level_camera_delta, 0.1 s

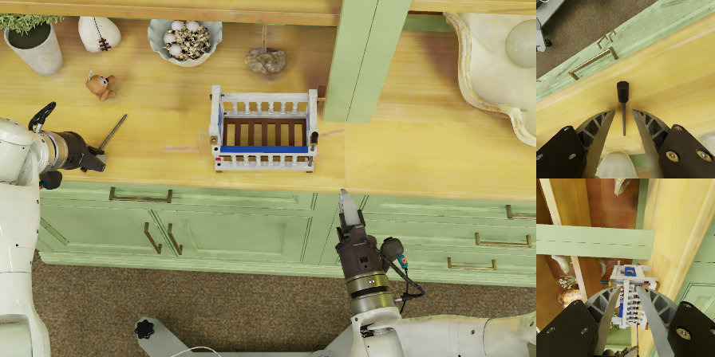R 139 958 378, -18 1 98, 4 100 0, 22. L -357 1036 510, 25 87 43, -87 0 50, 25. Camera 1048, 0 92 40, 100 0 0

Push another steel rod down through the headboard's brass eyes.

R500500500500500500501 L499501501500499500475
